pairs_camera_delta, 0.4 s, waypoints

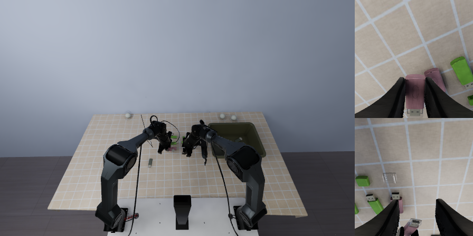R 41 187 875, -32 59 75, -2 78 -62, 42. L -60 184 904, 15 64 76, 40 -74 54, 19. Camera 866, -1 -62 -78

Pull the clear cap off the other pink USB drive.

R: grip=+1 | L: position x=+30 y=+15 z=-8 rotation rx=-2.6 ry=-8.9 rz=-16.8 grip=-19
